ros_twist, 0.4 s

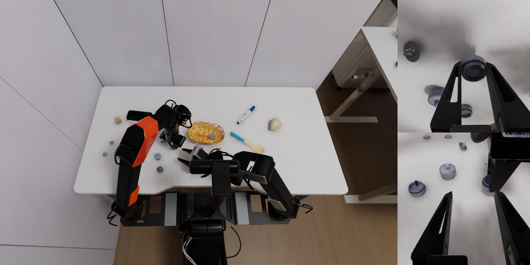R 215 106 59, 43 89 -18, 90 -43 0, 44. L 271 146 34, -2 1 -100, -43 -90 0, 26. Camera -167 38 937, 49 -1 -87, 0 -100 1

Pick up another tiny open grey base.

right_twist: {linear: {x: 0.009, y: 0.023, z: -0.003}, angular: {x: 0.02, y: -0.02, z: 0.00}}
right_gripper: {position: 0.044}
left_twist: {linear: {x: -0.070, y: 0.008, z: 0.056}, angular: {x: 0.00, y: 0.00, z: 0.00}}
left_gripper: {position: 0.018}
